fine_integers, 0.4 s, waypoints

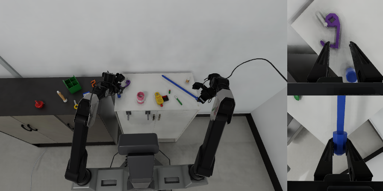R 419 -403 54, 18 19 -97, 71 -71 -1, 22. L 544 114 59, 59 -43 -69, -70 -69 -16, 36. Camera -81 -7 958, 52 -3 -86, -4 -100 1
41879,-40337,5437,-27815,-11505,-3651,2194,54398,11434,5862,24962,-11459,11586,3556

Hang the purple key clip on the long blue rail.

41889,-40312,5441,-27812,-11509,-3654,0,55189,11213,5095,24919,-11382,11511,3582
